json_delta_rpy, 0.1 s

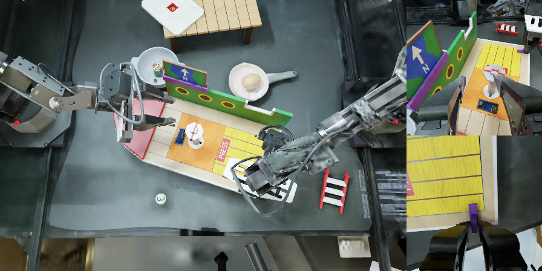R -217 -100 83, -1 0 -100, -40 -92 1, 8. L -60 87 193, 3 -94 -34, -100 -4 1, 35. Camera -313 20 825, 30 -1 -95, 0 -100 1

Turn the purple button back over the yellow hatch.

{"right": {"grip": 0.08}, "left": {"grip": 0.55}}
